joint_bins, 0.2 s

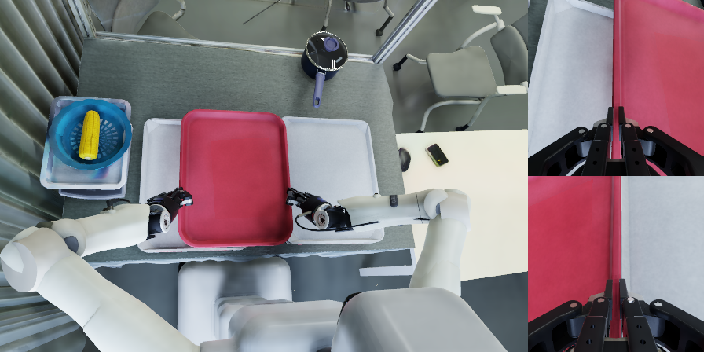R joints -82 -30 127 -110 -65 31 -34, 398 -101 132, 58 28 -77, 0 -94 -34, 9. L joints -86 50 -137 -108 48 17 19, 401 243 131, 57 -28 -77, 0 -94 34, 9. Camera 151 201 1140, 28 -20 -94, -5 -98 19

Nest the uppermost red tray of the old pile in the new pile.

123 112 138 125 142 118 138 0 132 114 137 123 141 140 140 0
